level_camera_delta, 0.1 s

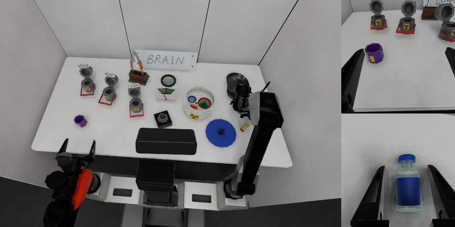R 480 882 482, 76 61 22, 28 0 -96, 50. L -355 762 263, 4 2 100, 100 4 -4, 103. Camera 899, 2 88 48, 100 -2 0

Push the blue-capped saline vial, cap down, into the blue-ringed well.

R500501499500501500458
